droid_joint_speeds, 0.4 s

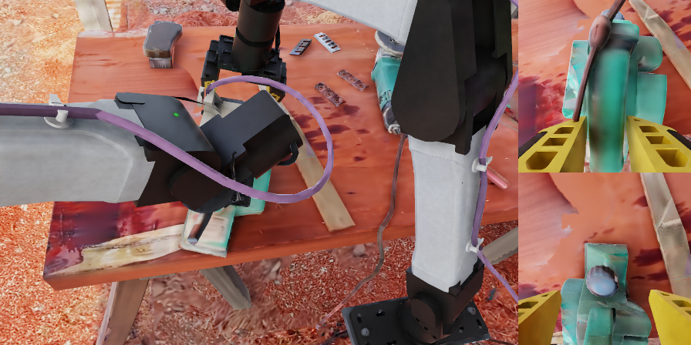R joints 28 119 108 -68 1 43, 395 -102 126, 17 7 -98, -25 -96 -11, 81. L joints -69 102 75 -38 -33 -44, 230 -38 127, 63 -13 -76, -27 -96 -6, 32. Camera -81 2 556, 56 -19 -80, -19 -98 10

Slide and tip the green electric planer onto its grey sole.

[0.00, 0.00, 0.00, 0.00, 0.00, 0.00, 0.14, 0.00, 0.00, 0.01, -0.01, 0.01, -0.01, 1.00]
